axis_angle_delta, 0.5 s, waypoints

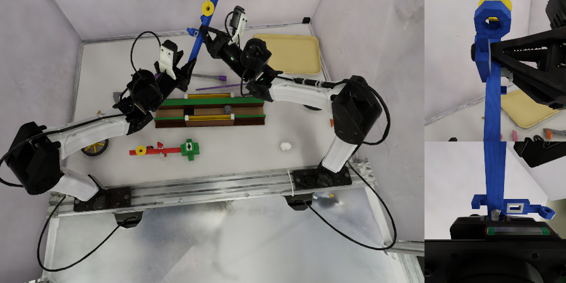R 410 -20 353, 76 63 17, -54 46 71, 20. L 346 40 314, 77 -63 1, -64 -77 2, 45. Camera -145 5 885, 36 -2 -93, -9 -100 -2

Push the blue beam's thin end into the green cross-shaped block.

right position: 0.0 -0.2 -0.1; rotation: -0.87 0.39 -0.30 0.4; gripper: 0.0
left position: 1.8 -1.8 -0.1; rotation: 0.72 -0.28 -0.63 2.4; gripper: 4.6
